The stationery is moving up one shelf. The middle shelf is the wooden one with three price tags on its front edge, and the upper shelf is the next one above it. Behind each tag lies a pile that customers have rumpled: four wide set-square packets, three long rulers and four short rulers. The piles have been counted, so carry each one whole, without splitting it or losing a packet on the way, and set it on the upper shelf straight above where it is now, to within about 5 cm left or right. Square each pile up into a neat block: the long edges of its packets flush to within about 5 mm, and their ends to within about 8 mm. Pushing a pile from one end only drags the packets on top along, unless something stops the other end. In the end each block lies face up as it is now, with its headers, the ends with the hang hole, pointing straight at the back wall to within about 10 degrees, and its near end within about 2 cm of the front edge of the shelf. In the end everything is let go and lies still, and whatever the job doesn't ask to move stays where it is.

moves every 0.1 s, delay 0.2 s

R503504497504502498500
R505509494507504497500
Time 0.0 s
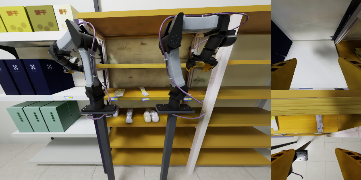C518 R602514388501588547600500499093 L375516433501557582600500499093

R510521495512504497500
R514527500516502496500
R516527505516500495500
R517527512517497494500
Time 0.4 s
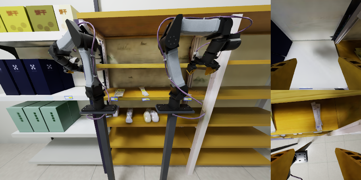C518 R603521385502586551600502492093 L375516433501557582600500499093

R518529517517495495500
R517532519516495497500
R515531524516494497500
R513529529516494496500
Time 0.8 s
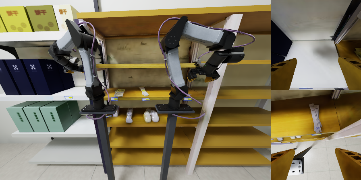C518 R606533387501579561600504493093 L375516433501557582600500499093

R511527532515493495500
R509523536515492495500
R508518536514493496500
R508514533513494497500
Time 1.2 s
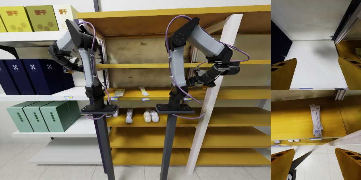C518 R608545394497572569600503501093 L375516433501557582600500499093

R507510529512495498500
R505506522510497499500
R504502520509497500500
R503499518507497501500
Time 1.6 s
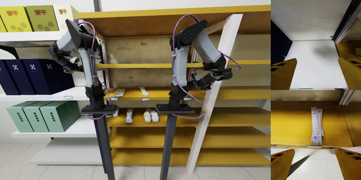C518 R610551402495567574600500508093 L375516433501557582600500499093

R503499518506497502500
R503498516506497502500
R505496516506498501500
R506494515506498501500
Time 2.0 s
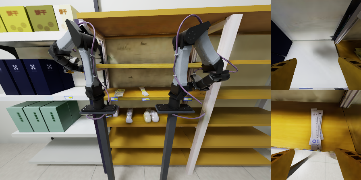C518 R611553405492566575599500510093 L375516433501557582600500499093

R506493516505497501500
R506492515505498501500
R506491512505498500500
R504491509505499500500
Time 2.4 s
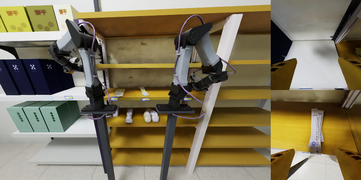C518 R611554407490565575599501513093 L375516433501557582600500499093

R504491508505499501500
R503491508505499501500
R503492508505499501500
R503492508505499501500
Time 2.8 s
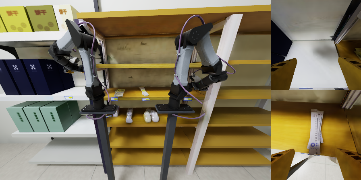C518 R612554407490565575599500513093 L375516433501557582600500499093

R503492508505499501500
R503491508505499501500
R503491508505499500500
R503491508505499500500
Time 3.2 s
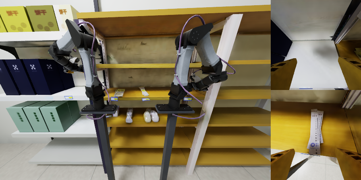C518 R612554407490565575599501513093 L375516433501557582600500499093

R503491508505499500500
R502491507505499501500
R502491507505499501500
R502493506504500501500
R501494505503500501500
R501495505
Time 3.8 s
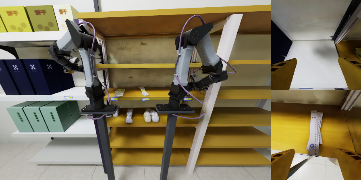C518 R612553408490564576599500513093 L375516433501557582600500499093

R501495505
R500495505
R500495505
R500495505
